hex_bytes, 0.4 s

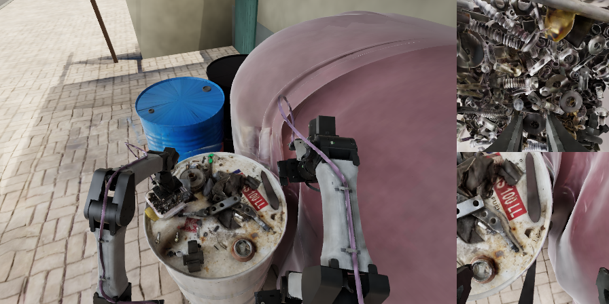R 199 536 415, -6 90 44, 100 2 9, 90. L -247 796 501, 0 100 -2, 75 1 66, 17. Camera 834, -1 72 70, 100 2 0

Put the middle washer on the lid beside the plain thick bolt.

8008008008008008000007E58026127FE80D8B4DBE
